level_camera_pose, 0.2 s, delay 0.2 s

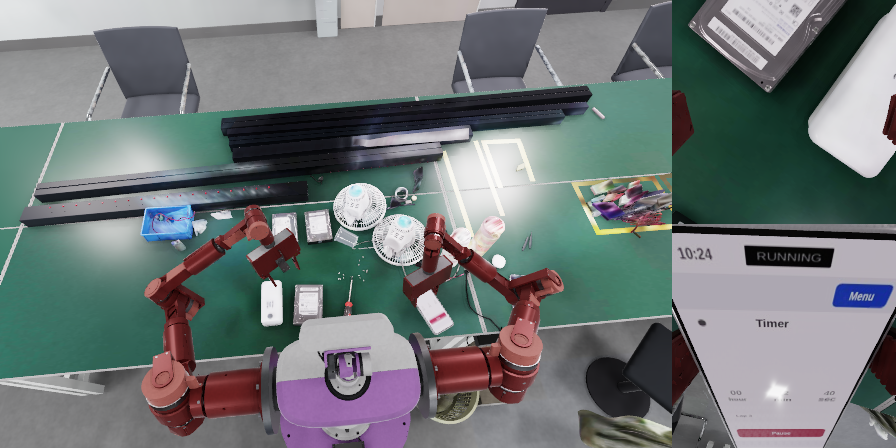R 286 1208 406, 8 97 -21, 86 4 51, 81. L -193 1176 479, 21 94 -26, -77 -1 -64, 92. Camera 1300, -1 87 50, 100 1 0
R572802351508597479586504551081 L452794370521594474423499436092

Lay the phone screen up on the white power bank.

R555800357497597478600504506041 L465790371531594486462499408092
